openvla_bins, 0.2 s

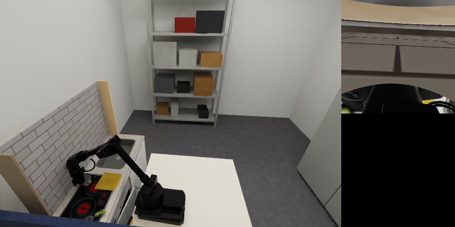R -478 364 889, -1 86 51, 6 -50 86, 9. Camera 806, 0 -87 -50

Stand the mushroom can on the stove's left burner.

128 119 121 128 126 128 0
